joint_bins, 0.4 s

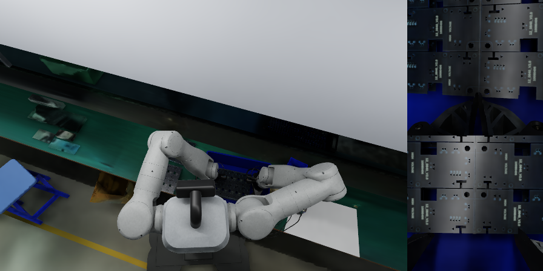R joints -141 25 82 -116 42 15 14, 227 -316 29, 5 18 -98, 97 -25 0, 82. L joints 169 105 -126 -97 -96 21 6, 282 -116 30, 9 -22 -97, -97 22 -14, 5. Camera -125 -15 1321, 48 -2 -88, -3 -100 1

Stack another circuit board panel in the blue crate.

144 133 116 120 132 135 128 255 119 130 125 123 125 135 125 11
